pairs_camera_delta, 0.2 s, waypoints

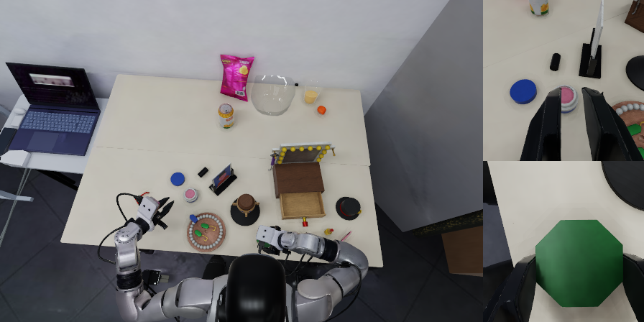R 87 284 929, -48 22 85, 29 -88 39, 60. L -237 132 842, 52 -50 69, 81 53 -23, 16. Camera 1001, 1 -40 -92

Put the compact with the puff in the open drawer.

R: position x=-2 y=-6 z=-13 rotation rx=+0.3 ry=-0.6 rz=+0.2 grip=-41 | L: position x=+0 y=+0 z=+0 grip=+2
